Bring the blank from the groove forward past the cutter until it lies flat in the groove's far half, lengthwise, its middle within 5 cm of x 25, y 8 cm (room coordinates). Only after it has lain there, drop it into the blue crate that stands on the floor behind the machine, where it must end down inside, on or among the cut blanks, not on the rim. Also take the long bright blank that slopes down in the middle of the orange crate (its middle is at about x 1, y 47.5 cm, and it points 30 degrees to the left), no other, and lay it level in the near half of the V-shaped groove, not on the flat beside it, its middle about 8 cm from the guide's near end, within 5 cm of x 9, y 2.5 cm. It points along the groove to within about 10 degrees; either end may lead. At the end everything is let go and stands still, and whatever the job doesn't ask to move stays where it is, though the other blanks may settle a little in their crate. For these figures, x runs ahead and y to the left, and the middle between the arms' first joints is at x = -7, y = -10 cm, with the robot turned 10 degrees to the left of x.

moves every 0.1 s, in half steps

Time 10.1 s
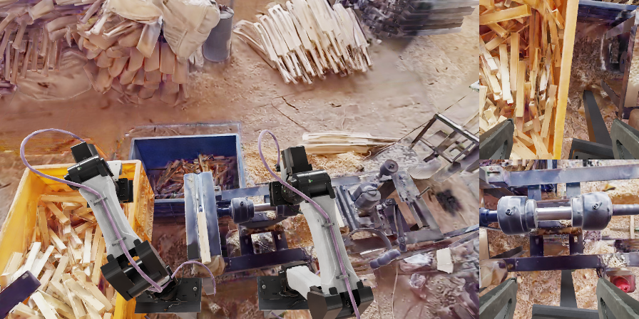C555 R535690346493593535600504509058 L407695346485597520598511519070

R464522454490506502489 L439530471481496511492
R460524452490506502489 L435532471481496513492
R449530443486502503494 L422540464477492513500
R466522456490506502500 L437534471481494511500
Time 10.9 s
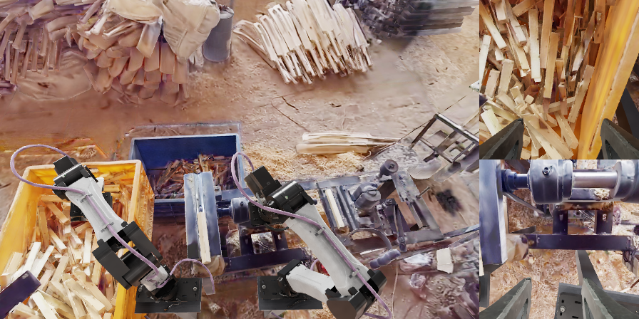C555 R518698332488596525599509514036 L390707336476597499594524524055

R468522460490508502489 L443544473481494513494
R464524460490508502489 L443550473481494515494
R450528452488504501494 L440564465477494513500
R462524466490506502500 L449552471481496511500
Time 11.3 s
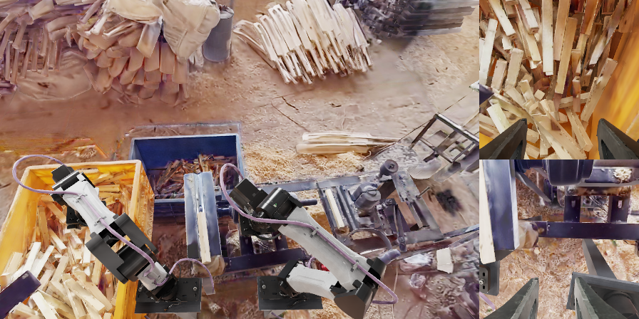C555 R511701325487597519598510515026 L383716332472595489592530525050

R460524468492506502488 L453552476483498511500
R454526464490506504489 L455556478483500511500
R444530453488502503494 L453572474481500511500
R458524466490504504500 L461560478484500509500
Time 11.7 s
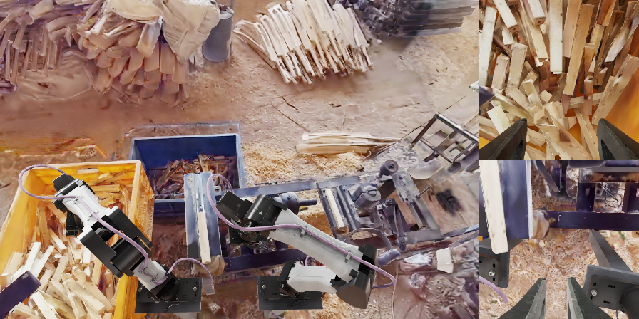C555 R504705320486598515598512515015 L378726328470593481591534523050

R456526466490504504492 L465560480486500509493
R452528464490504504492 L467562482485500511493
R440534455488500503500 L467578476483500511500
R454528468490502504500 L473564479486500509500
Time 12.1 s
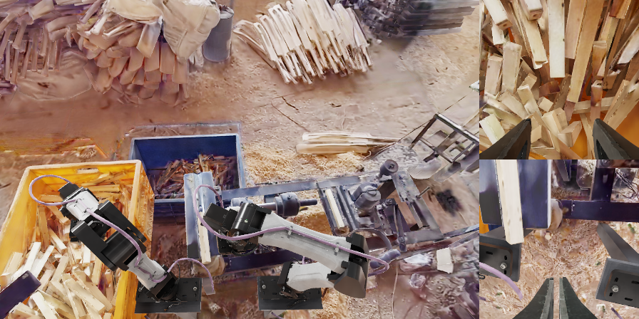C555 R496710314485598510598514516004 L375737325468591474591537520044

R451530472490504504496 L473562481486498509500
R449534471488504501500 L469562484485498511500
R444538467488502501500 L473574481483498511500
R453534472488502499500 L479564479486500509500
